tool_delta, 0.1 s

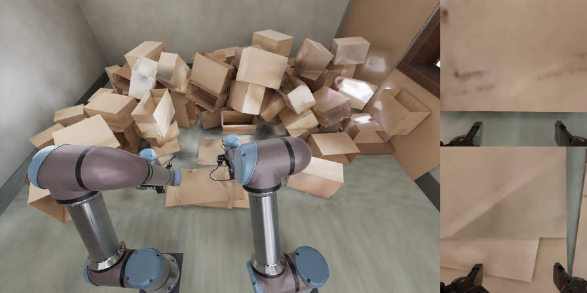R 43 998 655, 0 100 -1, -7 1 100, 87. L -376 991 557, 0 100 0, 9 0 -100, 88. Camera 1046, -2 75 66, 100 3 0

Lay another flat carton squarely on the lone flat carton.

R520453498500500497499 L500500500
